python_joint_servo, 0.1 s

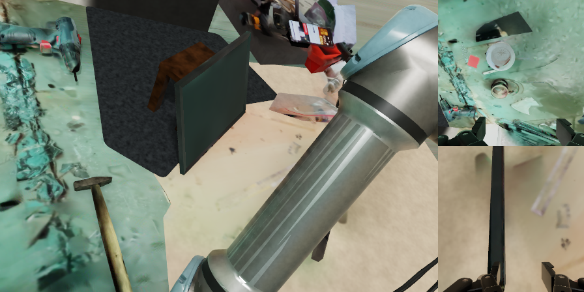R joints 40 -53 72 -100 -94 -10, 525 -751 90, -16 9 -98, 63 78 -3, 55. L joints 71 -126 111 -104 -83 -17, 378 353 422, 49 -3 -87, 1 100 -3, 88. Camera 1 5 708, 54 -42 -73, -25 -91 34
right.servo_j([0.702, -0.921, 1.263, -1.742, -1.635, -0.179])
right.gripper.move(0.055)
left.servo_j([1.246, -2.199, 1.935, -1.807, -1.443, -0.292])
left.gripper.move(0.088)

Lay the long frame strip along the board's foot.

right.servo_j([0.643, -0.894, 1.268, -1.774, -1.618, -0.251])
